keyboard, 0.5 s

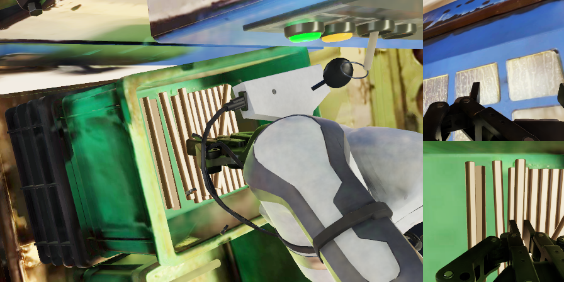R 617 689 115, -4 98 17, 95 -1 30, 11. L -155 408 97, 13 87 48, -98 3 22, 88. Camera 817, 67 73 13, 73 -68 0

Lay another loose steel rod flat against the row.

R> r19 w4 x11
